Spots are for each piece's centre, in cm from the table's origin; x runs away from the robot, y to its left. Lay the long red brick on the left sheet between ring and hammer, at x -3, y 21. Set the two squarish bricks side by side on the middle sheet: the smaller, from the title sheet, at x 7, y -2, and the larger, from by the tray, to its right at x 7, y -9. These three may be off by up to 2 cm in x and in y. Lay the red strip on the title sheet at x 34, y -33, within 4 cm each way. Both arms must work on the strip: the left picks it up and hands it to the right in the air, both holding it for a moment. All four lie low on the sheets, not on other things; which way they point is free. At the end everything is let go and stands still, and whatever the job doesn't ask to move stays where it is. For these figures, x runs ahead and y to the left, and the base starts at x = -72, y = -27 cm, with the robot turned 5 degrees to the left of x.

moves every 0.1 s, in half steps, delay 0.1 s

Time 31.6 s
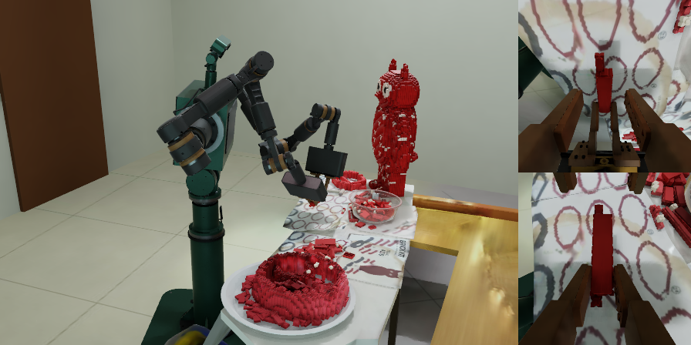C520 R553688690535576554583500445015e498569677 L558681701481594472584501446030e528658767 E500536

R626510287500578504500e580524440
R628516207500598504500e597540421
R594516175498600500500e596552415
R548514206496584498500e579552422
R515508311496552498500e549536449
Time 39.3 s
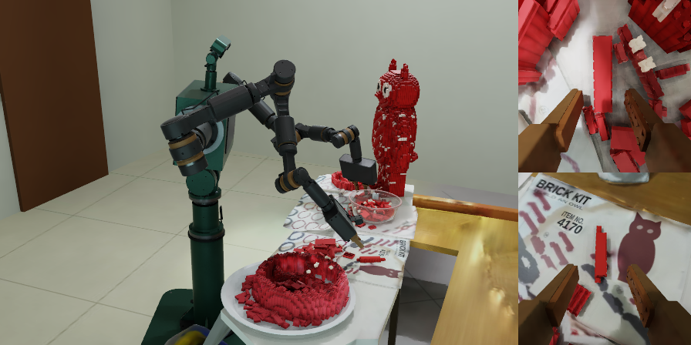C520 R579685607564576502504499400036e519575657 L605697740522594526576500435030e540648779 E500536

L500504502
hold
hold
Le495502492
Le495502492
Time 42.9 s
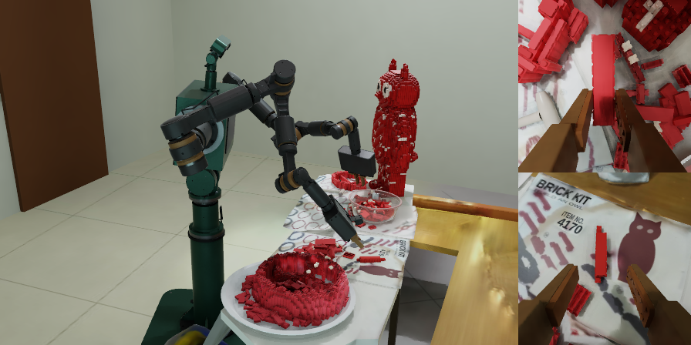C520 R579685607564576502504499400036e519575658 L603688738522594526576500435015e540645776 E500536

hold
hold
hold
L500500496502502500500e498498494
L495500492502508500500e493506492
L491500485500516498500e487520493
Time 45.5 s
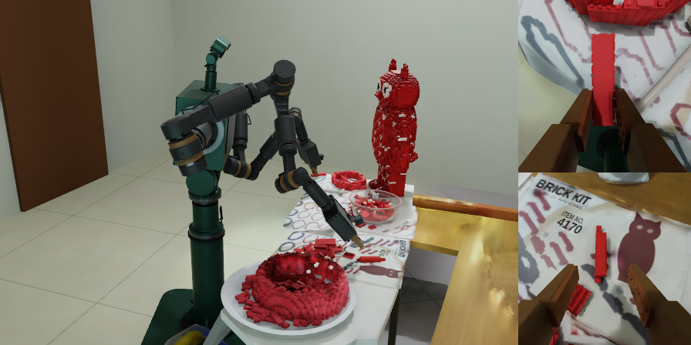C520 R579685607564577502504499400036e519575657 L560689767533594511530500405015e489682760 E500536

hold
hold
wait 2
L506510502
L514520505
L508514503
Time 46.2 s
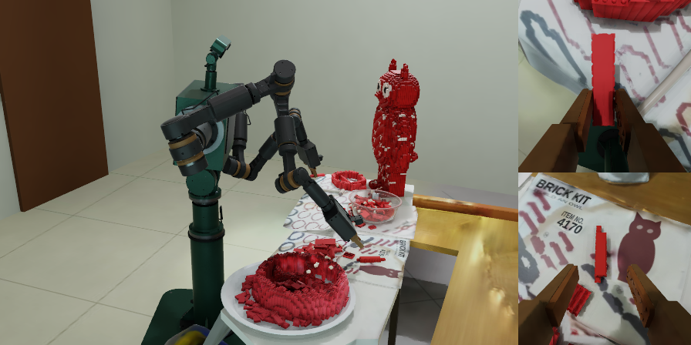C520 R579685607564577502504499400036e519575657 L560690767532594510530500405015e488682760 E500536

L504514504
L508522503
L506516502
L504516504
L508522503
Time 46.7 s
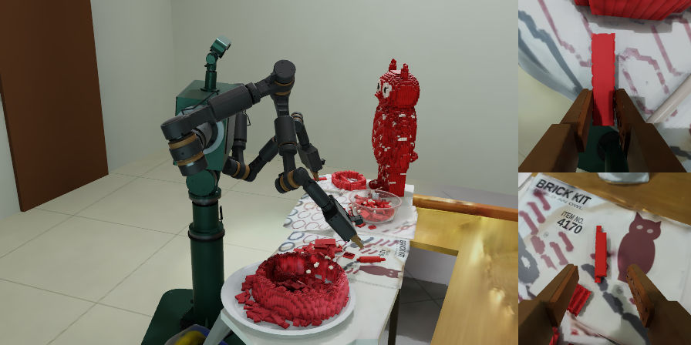C520 R579685607564577502504499400036e519575657 L563695768532594510530500405015e487684761 E500536

L504514502
L502510502
L504514502
L504512502
L502508502
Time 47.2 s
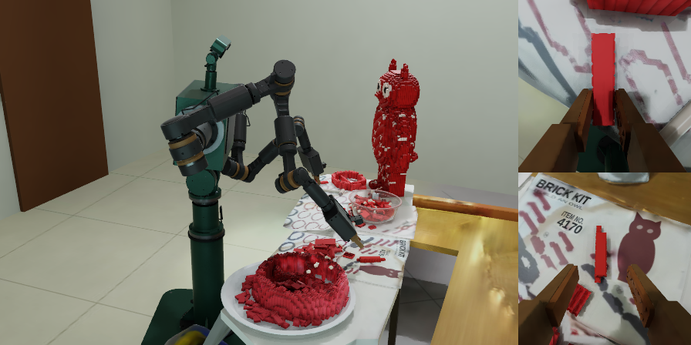C520 R579685607564577502504499400036e519575657 L564699769532594510530500405015e486685762 E500536

L500504502500498502514
L500500500500498502514
L500498500500500500508
hold
hold
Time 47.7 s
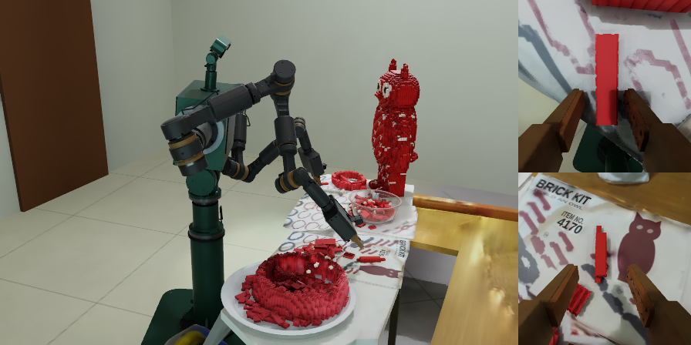C520 R579685607564577502504499400036e519575657 L564700769531594511531501405028e486685763 E500536

hold
L498494498
L496490498
L496482498
L494476498
L494476496
L492476497
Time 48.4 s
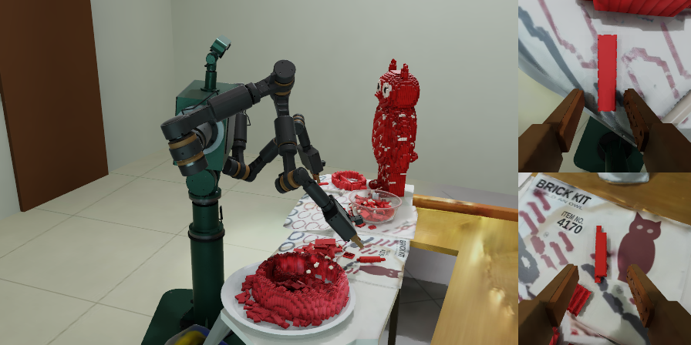C520 R579685607564577502504499400036e519575657 L563696769531594511531501405028e487684761 E500536

L492476497
L494476496
L494476498
L492476499
L492474497
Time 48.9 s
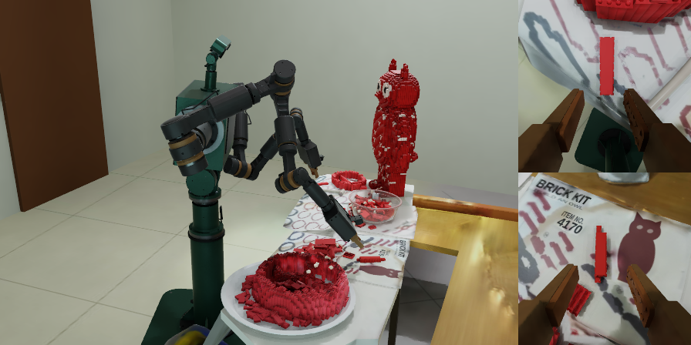C520 R579685607564577502504499400036e519575657 L561690768531594511531501405028e490681759 E500536

L494474496
L494476496e518496503
L494476496e518496505
L494474498
L494474498
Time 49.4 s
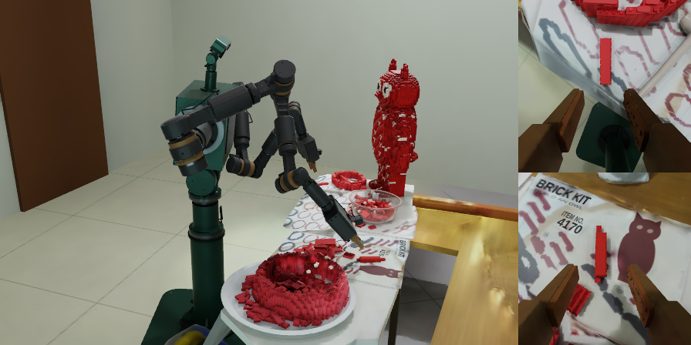C520 R579685607564577502504499400036e519575657 L558683767531594511531501405028e493679759 E500536

L498486498
hold
hold
hold
Re502500496
R504502506504498502500e504500494
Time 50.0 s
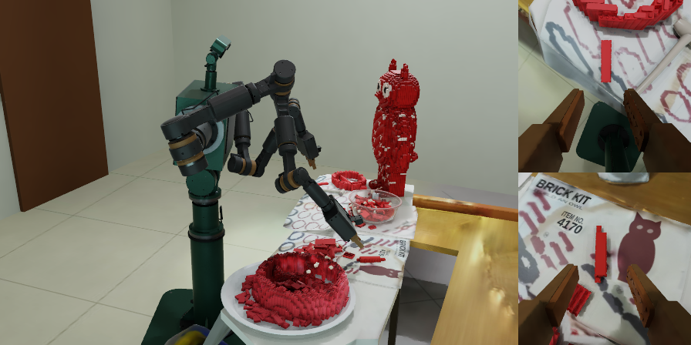C520 R579685607564577502504499400036e519575657 L558680767531594511531501405028e495678758 E500536

R511504511508496503500e507502489
R517504515508494505500e507500485
R517504519511492507500e509498483
R517506519511492509500e511500479
R517508517511492513500e510500477
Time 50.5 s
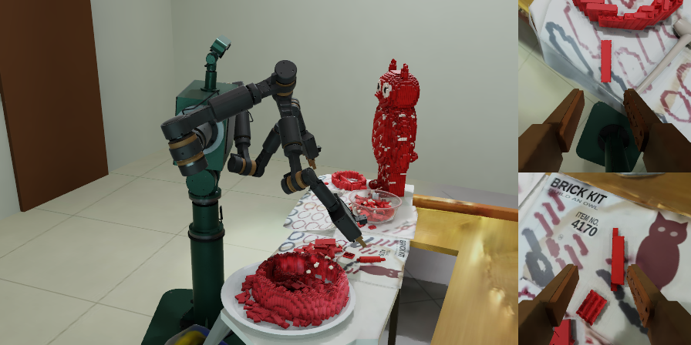C520 R583687612559580512510508401036e521575654 L558680767531594511531501405028e495678758 E500536

R513508515511492517500e512500473
R509508509509492519500e512500471
R502508502508492522500e514500469
R495510492506494524500e514500467
R489510483502494526500e514502467
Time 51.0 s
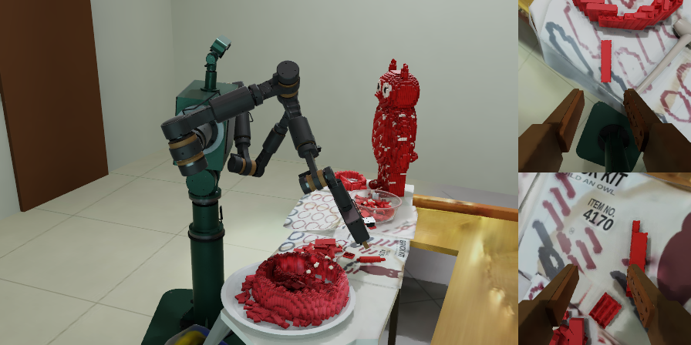C520 R584690615542588524514520403036e524575647 L558680767531594511531501405028e495678758 E500536

R484508471498496526500e512502467
R475508462494498528500e512500465
R473504452492500529500e512500465
R472502442490502529500e510502467
R472500436486504527500e510504467
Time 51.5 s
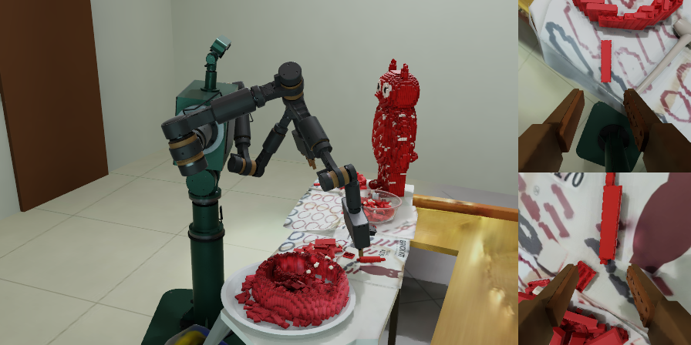C520 R578692606515597521511519402036e527575638 L558680767531594511531501405028e495678758 E500536

R471496434484504523500e506500472
R469492434484504523500e506502474
R472490436483504521500e506502476
R478490443485504515500e505502480
R483492453489504511500e503500484
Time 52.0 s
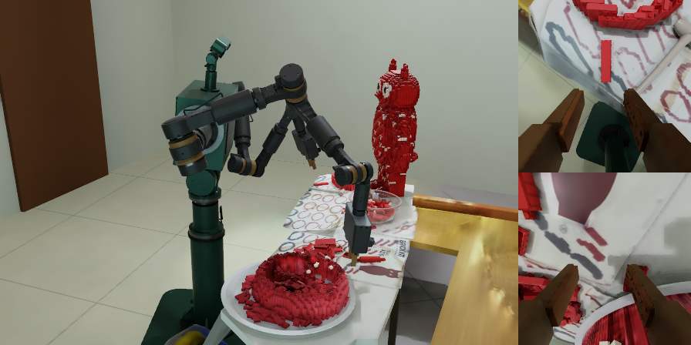C520 R569690588494600506504506400036e529576631 L558680767531594511531501405028e495678758 E500536

R488494465491504509500e503500488
R493496480494502504500e502500494
R498498494e500500498
hold
hold
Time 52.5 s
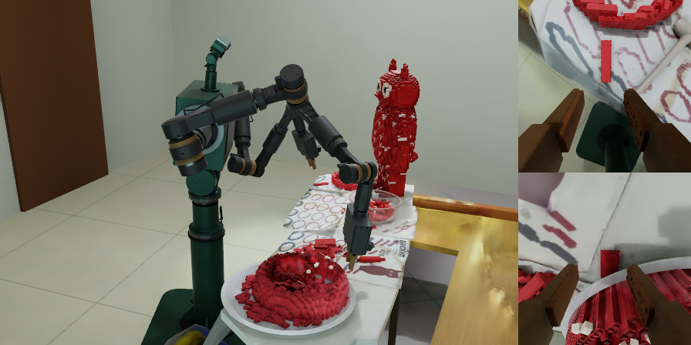C520 R567689582488599500501500400036e530576629 L558680767531594511531501405028e495678758 E500536

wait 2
R500508496
R500514494
R500514496
R500512498
R500512498
R500512496500502500500
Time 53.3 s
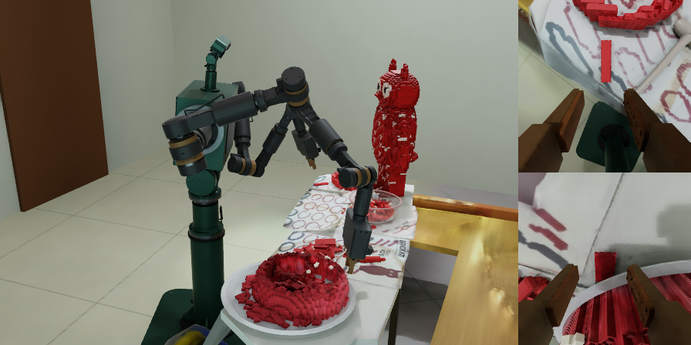C520 R566692580488599500501500400036e531578628 L558680767531594511531501405028e495678758 E500536

R500512498
R500510500
R500508500
R498508498
R498508498
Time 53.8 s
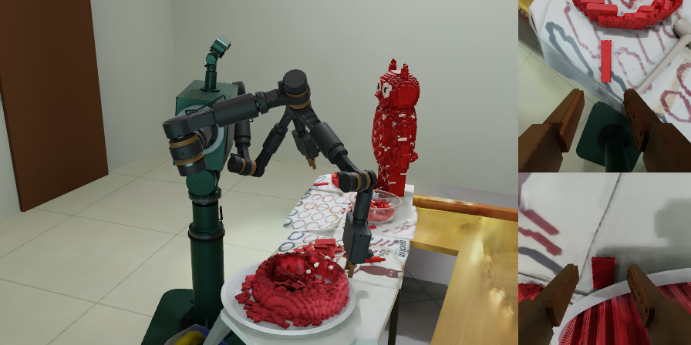C520 R566695580488599500500500400036e531580627 L558680767531594511531501405028e495678758 E500536

R500506500
R500506500
R500506500
R498504500
R498504500
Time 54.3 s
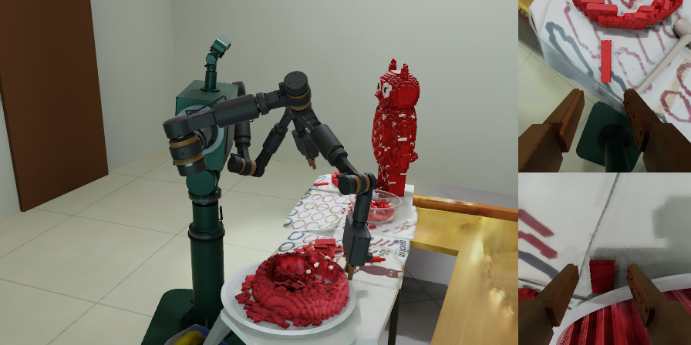C520 R566697580488599500500500400036e532581627 L558680767531594511531501405028e495678758 E500536

R498504500
R498504500
R498504498
R498504498
R498504500
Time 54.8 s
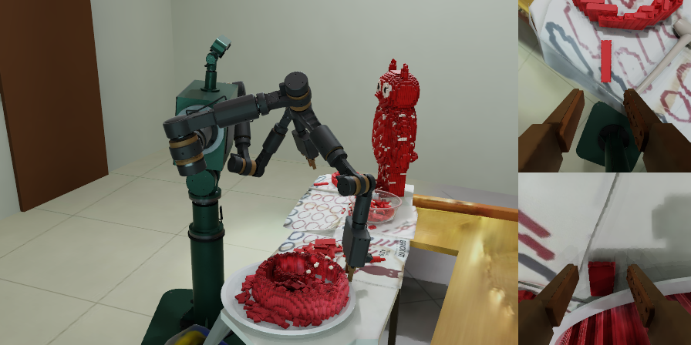C520 R566697580488599499500500400036e532581627 L558680767531594511531501405028e495678758 E500536

R498504500
R498504498
R496504498
hold
hold
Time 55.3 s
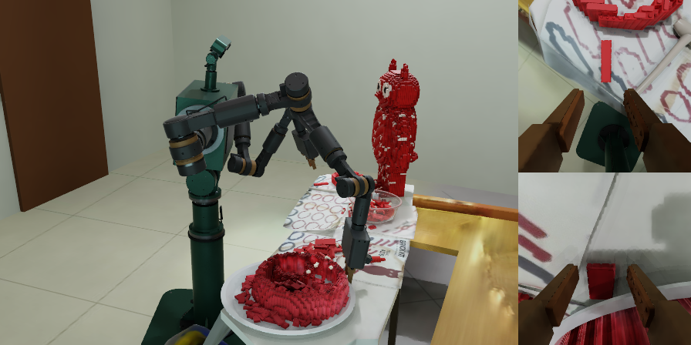C520 R566698580489599500501500400036e532581626 L558680767531594511531501405028e495678758 E500536

hold
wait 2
R500508500
R498514500
R498510500
R500506500
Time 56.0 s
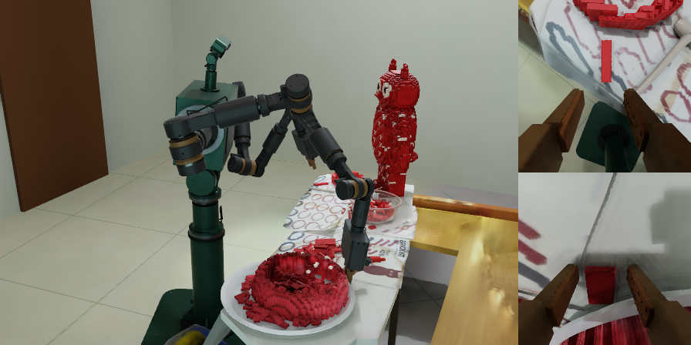C520 R566700579488599500501500400036e532582626 L558680767531594511531501405028e495678758 E500536

R500504500500500500481
R500500500500500500481
R500500500500500500489
R500500500500500500494
R500500500500500500494
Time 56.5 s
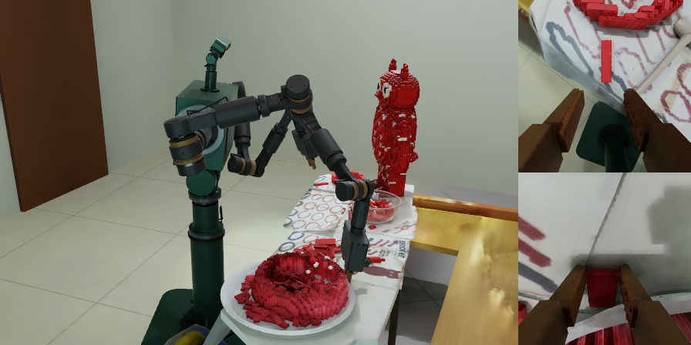C520 R565701580488599500501500400023e533583626 L558680767531594511531501405028e495678758 E500536

R500500500500500500494
R504496500500500500504
R508494499
R516494501
R520494501
R522496500
R522498500
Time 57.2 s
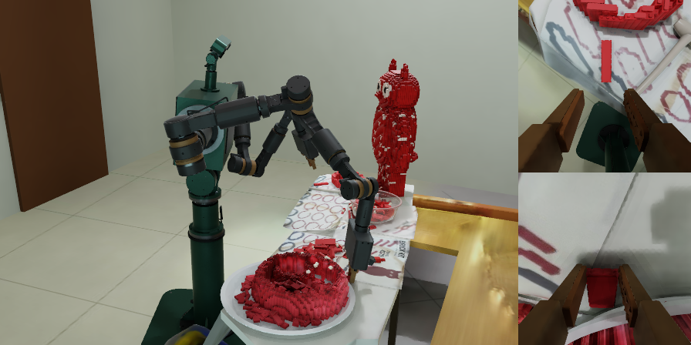C520 R569700580488599500500500400023e533584626 L558680767531594511531501405028e495678758 E500536

R512500501
R512496499
R516490499
R512484499
R508480499
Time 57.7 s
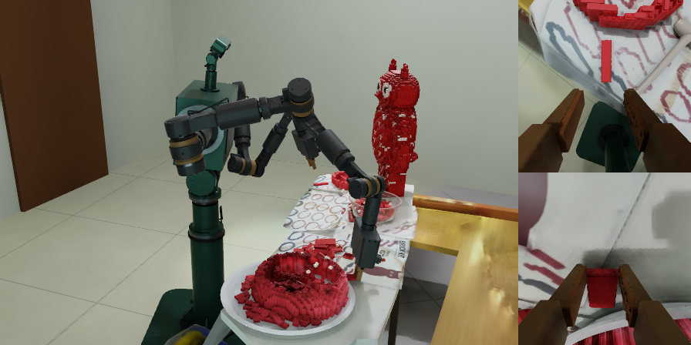C520 R573698580488599500500500400023e533585625 L558680767531594511531501405028e495678758 E500536

R504478500
R502478500
R502476502
R502476502
R502488500
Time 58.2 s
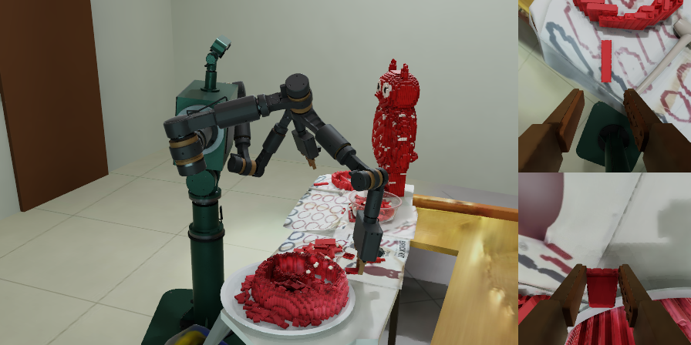C520 R574692580488599500500500400023e533582625 L558680767531594511531501405028e495678758 E500536

hold
hold
hold
R508498528502494500500e497498514
R527496602502474500500e490490553
R541494694502450500500e475484600
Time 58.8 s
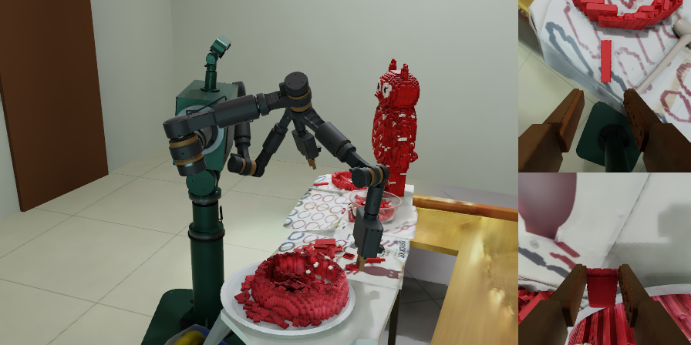C520 R575691585488599500505500400023e531581629 L558680767531594511531501405028e495678758 E500536

R535492770502430498500e456482637
R505494818502418498500e433484659
R461500834502414498500e415490660
R422508810498418498500e402498647
R396516766498426500500e402506623
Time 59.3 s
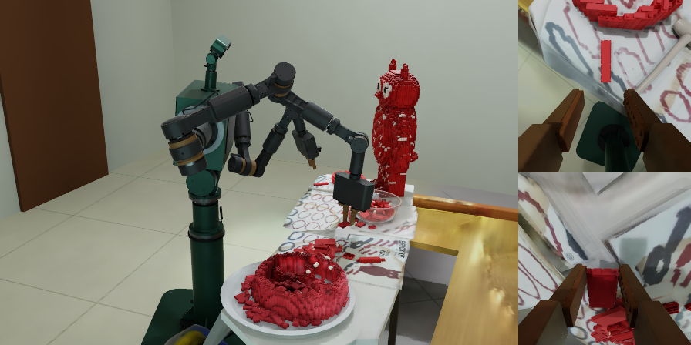C520 R574690661492599493567501426023e516577663 L558680767531594511531501405028e495678758 E500536

R399518695498442500500e418510590
R430514613498466500500e447508552
R471506544500488500500e479504519
R497500508
hold
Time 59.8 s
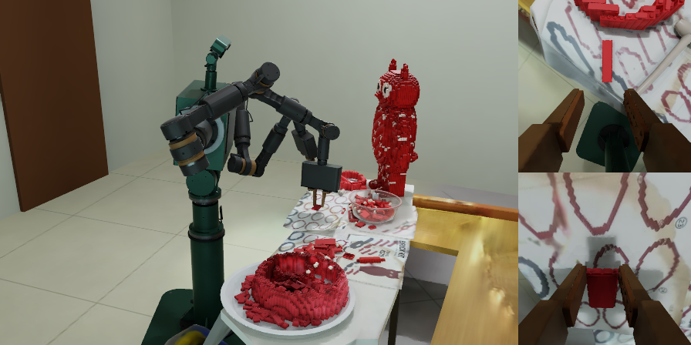C520 R557694697495599489589500455023e501579682 L558680767531594511531501405028e495678758 E500536

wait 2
R502508498
R504516498
R502520498
R500520498
R500518498
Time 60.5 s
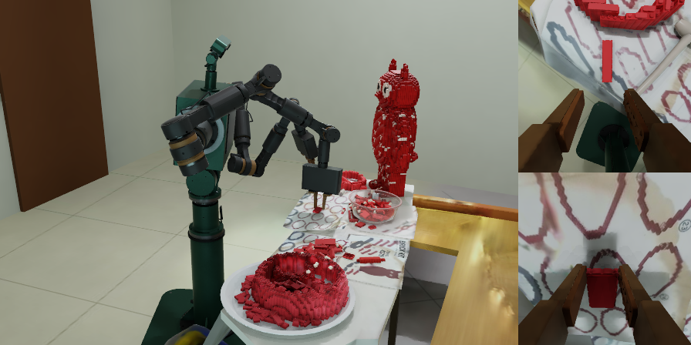C520 R558697696495599489590500455023e502580682 L558680767531594511531501405028e495678758 E500536

R500516498e517504489
R500512498e515502489
R498508500
R498504500500500502514
R500502500500500502514
